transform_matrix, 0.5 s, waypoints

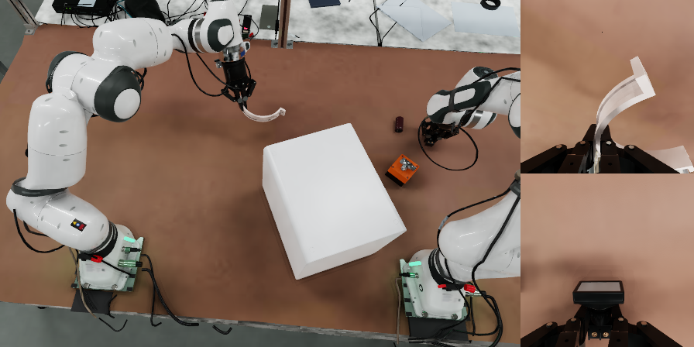R 501 -587 28, -1 0 -100, -15 -99 0, 27. L 509 134 143, -42 -21 -88, 50 -87 -3, 9. Camera -229 21 1134, 43 3 -90, 8 -100 1
right matrix: 0.988 -0.154 -0.007 0.501 -0.154 -0.988 0.000 -0.587 -0.007 0.001 -1.000 0.028; gripper: 0.027
left matrix: 0.760 0.496 -0.420 0.509 0.449 -0.868 -0.212 0.134 -0.470 -0.028 -0.882 0.143; gripper: 0.009

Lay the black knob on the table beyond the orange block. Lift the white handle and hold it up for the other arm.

right matrix: 0.989 -0.150 -0.003 0.508 -0.150 -0.989 -0.001 -0.590 -0.003 0.002 -1.000 0.021; gripper: 0.000
left matrix: 0.737 0.524 -0.427 0.521 0.452 -0.852 -0.265 0.108 -0.502 0.003 -0.865 0.154; gripper: 0.000
